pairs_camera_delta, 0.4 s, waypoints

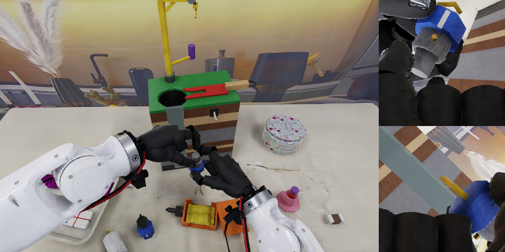R 17 101 584, -97 -4 25, -19 74 -65, 37, tips -36 -120 208, -22 -159 206, -30 -119 117, -5 -123 123, 0 -119 94. L 10 69 548, 83 47 31, 18 -75 64, 28, tips -6 121 220, 0 152 207, -11 112 130, -3 124 111, 16 121 105. Camera 673, -4 -69 -72

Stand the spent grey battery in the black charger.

R: position x=+0 y=+0 z=+0 rotation rx=+0.1 ry=+0.0 rz=+0.0 grip=-37 thumb thumb_x=+0 thumb_y=+0 thumb_z=+0 index index_x=+0 index_y=+0 index_z=+0 middle middle_x=+0 middle_y=+0 middle_z=+0 little little_x=+0 little_y=+0 little_z=+0 | L: position x=+8 y=+6 z=+2 rotation rx=+0.1 ry=-0.2 rz=+0.1 grip=+2 thumb thumb_x=+0 thumb_y=+0 thumb_z=+0
